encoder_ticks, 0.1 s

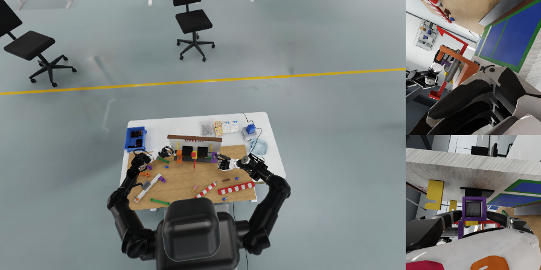R joints 73 -36 -17 67 70 -5 -33, 473 -116 192, 56 83 1, 9 -4 -100, 29, tips -25 119 189, -26 169 196, -32 130 140, -50 131 137, -69 135 136. L joints -47 25 -35 -51 37 -23 17, 506 158 186, 1 -97 -23, 91 10 -39, 0, tips 24 135 185, 25 160 190, 33 132 138, 50 134 137, 68 137 134. Camera 8 -25 1314, 49 -1 -87, -2 -100 0
2882,1633,1858,2815,2839,1986,1673,29,-25,119,189,-26,169,196,-32,130,140,-50,131,137,-69,135,136,1510,2328,1647,1465,2467,1783,2245,0,24,135,185,25,160,190,33,132,138,50,134,137,68,137,134

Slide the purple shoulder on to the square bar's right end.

2883,1637,1859,2815,2841,1984,1676,0,-25,119,189,-26,169,196,-32,130,140,-50,131,137,-69,135,136,1510,2328,1647,1465,2467,1783,2245,0,24,135,185,25,160,190,33,132,138,50,134,137,68,137,134
